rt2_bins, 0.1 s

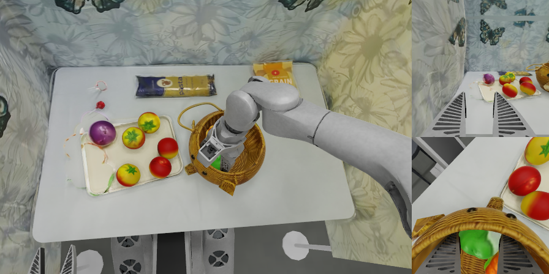R 501 -139 60, -12 13 -98, 75 66 0, 85. L 280 263 134, 98 0 -17, 0 -100 0, 61. Camera 297 -37 829, 35 -11 -93, -8 -99 9

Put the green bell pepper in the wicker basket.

0 127 126 126 128 128 127 49 128 128 128 128 128 128 127
